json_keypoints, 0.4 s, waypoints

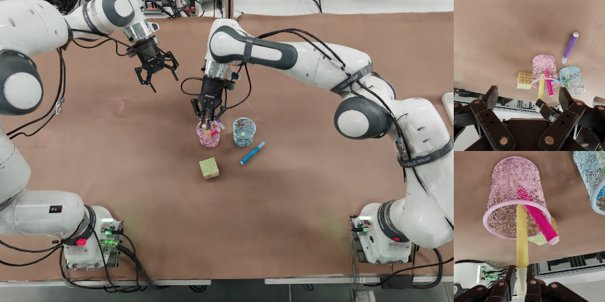R 327 105 164, -75 22 -62, -31 -95 4, 15. L 475 247 193, -57 -36 -74, 55 -84 -1, 85. Camera -95 25 1038, 35 0 -94, -1 -100 -1
{"right": {"points": [416.8, 78.1, 239.1, 332.5, 121.6, 163.5, 321.5, 88.2, 164.8]}, "left": {"points": [542.8, 290.9, 282.0, 503.5, 203.5, 192.8, 446.2, 291.3, 193.7]}}

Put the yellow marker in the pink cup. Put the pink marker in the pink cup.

{"right": {"points": [424.4, 87.2, 202.1, 337.8, 129.8, 129.8, 330.0, 107.5, 129.8]}, "left": {"points": [542.6, 291.0, 282.4, 503.8, 203.5, 193.0, 446.2, 291.3, 193.7]}}
